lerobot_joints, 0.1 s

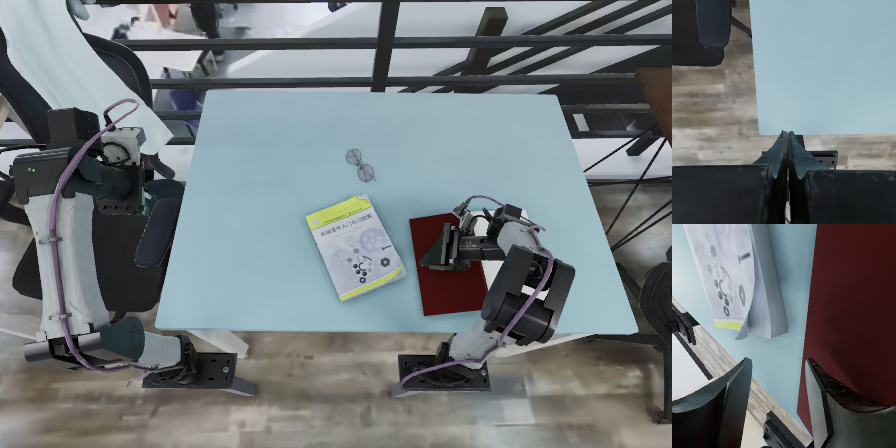R joints -23 98 54 -50 -50 -23, 256 -278 61, 26 73 -64, 7 -67 -74, 44. L joints 11 85 109 -88 6 10, 268 340 300, 45 -2 -90, -1 -100 2, 0. Camera -97 -36 957, 46 0 -89, 1 -100 1
{"right_j1.pos": -23.3, "right_j2.pos": 97.6, "right_j3.pos": 53.8, "right_j4.pos": -50.5, "right_j5.pos": -50.4, "right_j6.pos": -22.6, "right_grip.pos": 50, "left_j1.pos": 10.8, "left_j2.pos": 85.1, "left_j3.pos": 109.4, "left_j4.pos": -88.5, "left_j5.pos": 5.9, "left_j6.pos": 10.0, "left_grip.pos": 0}

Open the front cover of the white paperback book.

{"right_j1.pos": -18.6, "right_j2.pos": 95.3, "right_j3.pos": 47.7, "right_j4.pos": -40.8, "right_j5.pos": -50.4, "right_j6.pos": -14.3, "right_grip.pos": 0, "left_j1.pos": 10.8, "left_j2.pos": 85.1, "left_j3.pos": 109.4, "left_j4.pos": -88.5, "left_j5.pos": 5.9, "left_j6.pos": 10.0, "left_grip.pos": 0}
